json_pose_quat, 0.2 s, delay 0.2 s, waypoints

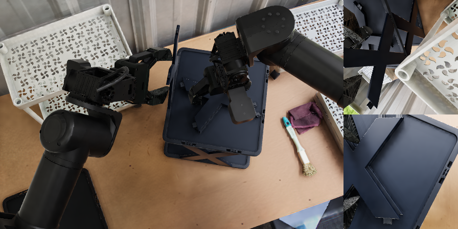R 493 -184 157, 1 1 -100, 6 100 1, 90. L 542 -74 296, 21 -69 -69, 71 -38 59, 63. Camera 175 51 1131, 31 -11 -95, -33 -94 0
{"right": {"position": [0.493, -0.184, 0.157], "rotation": [0.004, 0.029, 1.000, 0.004], "gripper": 0.090}, "left": {"position": [0.542, -0.074, 0.296], "rotation": [0.387, 0.828, 0.401, -0.058], "gripper": 0.063}}

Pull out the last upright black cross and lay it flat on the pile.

{"right": {"position": [0.491, -0.186, 0.153], "rotation": [0.001, 0.030, 1.000, -0.003], "gripper": 0.088}, "left": {"position": [0.543, -0.080, 0.292], "rotation": [0.389, 0.828, 0.401, -0.055], "gripper": 0.023}}
